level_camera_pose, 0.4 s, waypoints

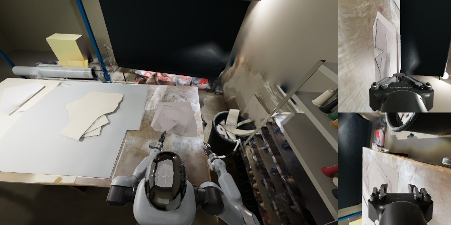R 363 1129 597, -10 55 83, 7 84 -54, 55. L -3 1177 781, 28 17 94, 6 -99 16, 2. Camera 1260, 2 75 66, 100 -3 0
R591782399490555583507584446055 L499794445528517594506401516002

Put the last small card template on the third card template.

R591782399490555583507584446056 L514796470536521591508402520000
